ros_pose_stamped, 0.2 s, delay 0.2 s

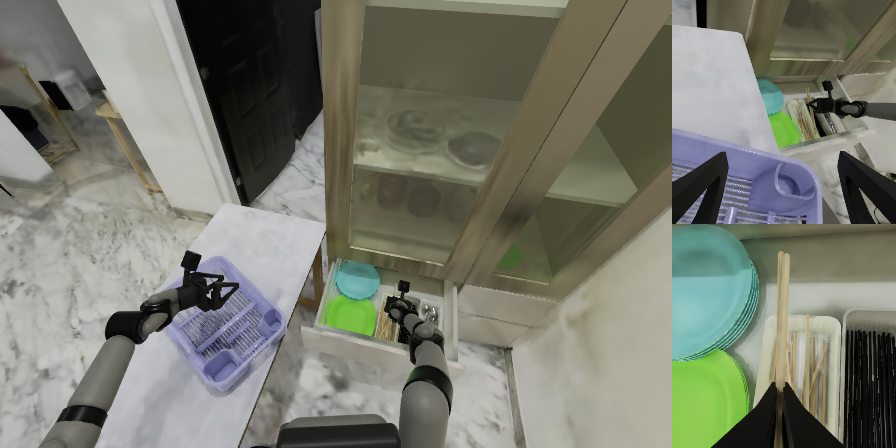R 563 -271 -225, 66 1 -75, -22 -96 -20, 3. L 385 279 267, 60 -67 -44, -57 -74 35, 71. Camera -59 7 986, 67 -3 -74, -4 -100 0
right_pose: {position: {x: 0.5625, y: -0.2712, z: -0.2245}, orientation: {x: -0.926, y: 0.139, z: -0.346, w: 0.056}}
right_gripper: {position: 0.0034}
left_pose: {position: {x: 0.3853, y: 0.2790, z: 0.2670}, orientation: {x: 0.830, y: -0.184, z: 0.428, w: 0.307}}
left_gripper: {position: 0.0711}

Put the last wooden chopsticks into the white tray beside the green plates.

right_pose: {position: {x: 0.5586, y: -0.2697, z: -0.2313}, orientation: {x: -0.928, y: 0.137, z: -0.343, w: 0.055}}
right_gripper: {position: 0.0000}
left_pose: {position: {x: 0.3853, y: 0.2789, z: 0.2672}, orientation: {x: 0.829, y: -0.184, z: 0.429, w: 0.307}}
left_gripper: {position: 0.0716}
